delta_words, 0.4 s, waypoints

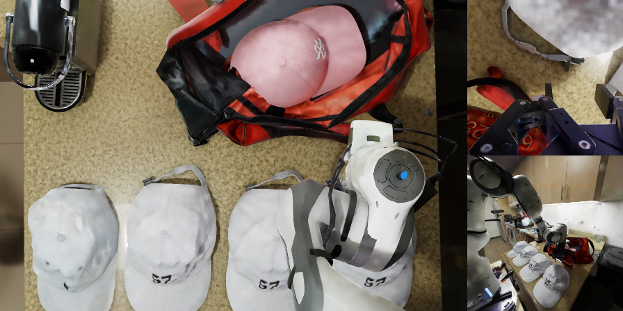R 208 1084 -4, -2 100 0, -76 -1 -64, 52. Camera 1155, 0 100 3, 100 0 0

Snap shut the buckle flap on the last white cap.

R left 1 down 37 near 4 ccw 3 tipright 1 close 1
